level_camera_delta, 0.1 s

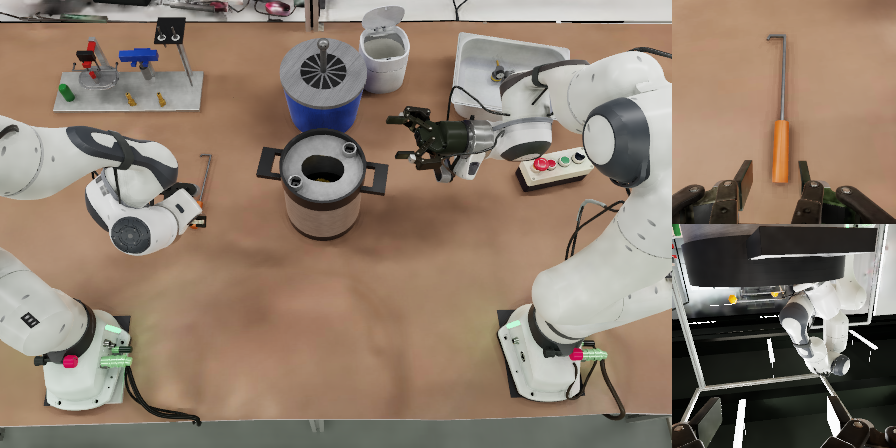R 135 943 645, -96 -24 -16, 17 0 -99, 87. L -342 1178 570, 4 85 52, 100 0 -8, 42. Camera 1250, 2 91 42, 100 -2 0

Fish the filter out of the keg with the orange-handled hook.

R500500500500500500501 L504523507500502500499
